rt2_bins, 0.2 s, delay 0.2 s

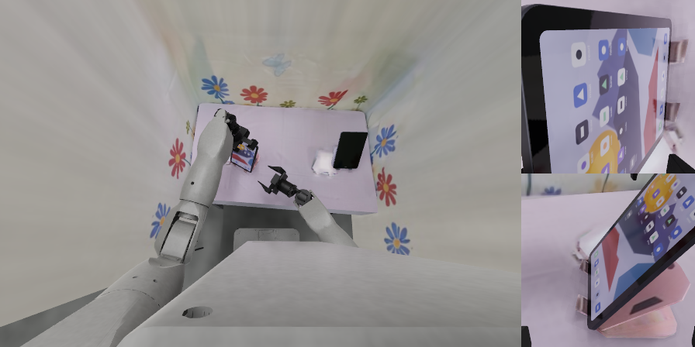R 416 32 143, 57 78 -27, 82 -54 20, 83. L 552 145 181, 1 -20 -98, -85 51 -11, 64. Base. Head 0 72. Camera 159 59 970, 30 -1 -95, 1 -100 1

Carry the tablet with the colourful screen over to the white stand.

0 129 142 121 127 128 131 43 117 136 131 129 124 127 156 128 128 128 128 128
